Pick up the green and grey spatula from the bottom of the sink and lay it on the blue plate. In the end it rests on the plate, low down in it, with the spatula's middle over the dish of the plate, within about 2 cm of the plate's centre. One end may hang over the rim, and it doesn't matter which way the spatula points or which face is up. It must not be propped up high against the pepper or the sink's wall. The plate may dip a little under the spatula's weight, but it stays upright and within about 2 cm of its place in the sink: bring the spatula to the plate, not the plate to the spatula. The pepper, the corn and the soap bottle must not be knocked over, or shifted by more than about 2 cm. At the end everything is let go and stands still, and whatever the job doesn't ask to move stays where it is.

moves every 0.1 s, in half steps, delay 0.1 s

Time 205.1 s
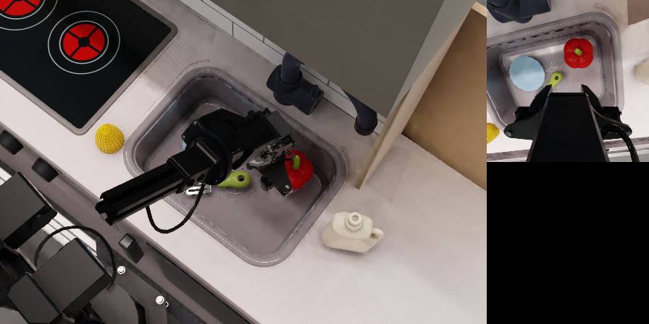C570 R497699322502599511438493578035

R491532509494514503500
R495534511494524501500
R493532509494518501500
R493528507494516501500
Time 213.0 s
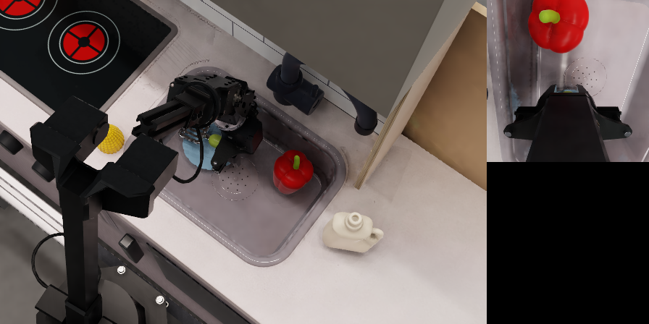C570 R494718336506600497551499586024

hold
hold
hold
hold
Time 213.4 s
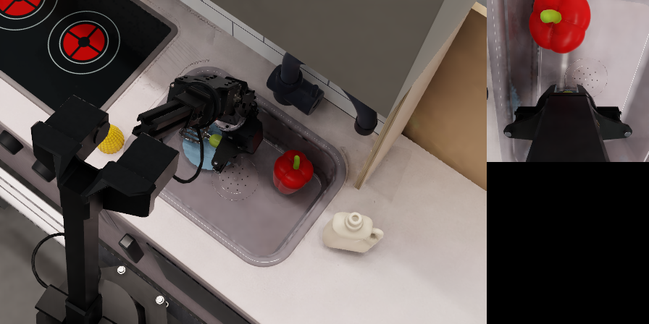C570 R494719336506600497551499586024

R500500500500500500514
R500500500500500500512
R500502500500500500510
hold
hold
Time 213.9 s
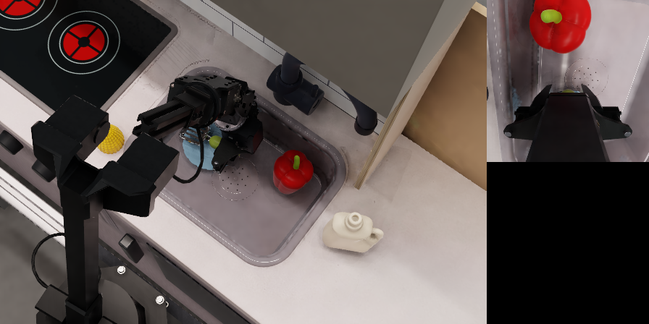C570 R494719336507600498551499586034

hold
R498472500500500500521
R494444503500500500521
R495408505500500500513
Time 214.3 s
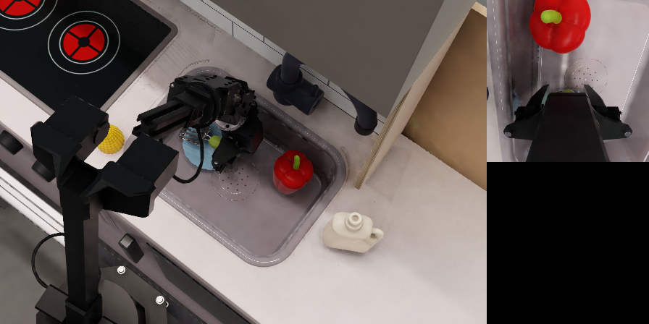C570 R494716336507600496551500586053

R497384508
R499422508
R499470506
R496496500
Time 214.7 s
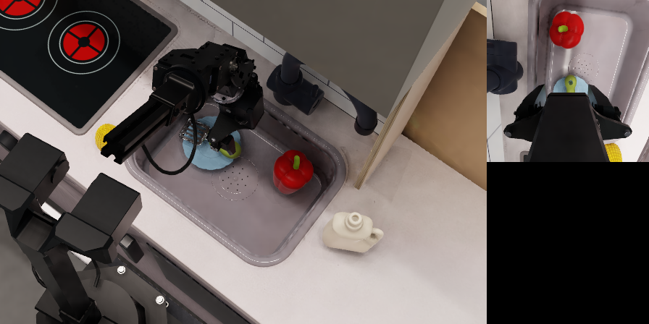C570 R494700337509600498550497586055

R496498500
R496498500
R496498500
hold
hold
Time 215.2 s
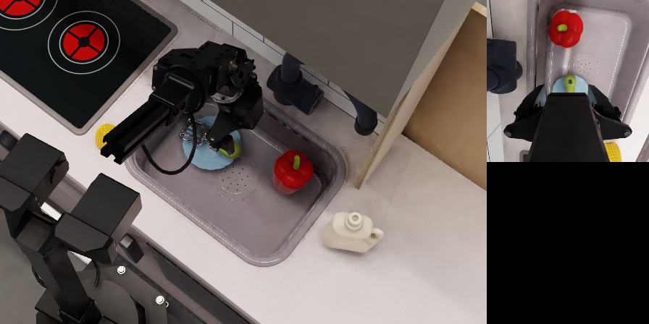C570 R494700337508600498550498586055

hold
hold
hold
hold
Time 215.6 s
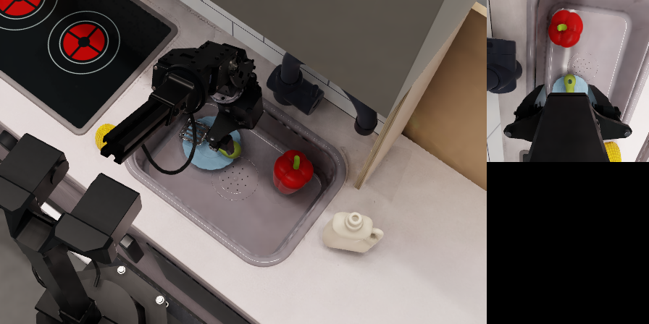C570 R494700337508600498550498586055

hold
hold
hold
hold
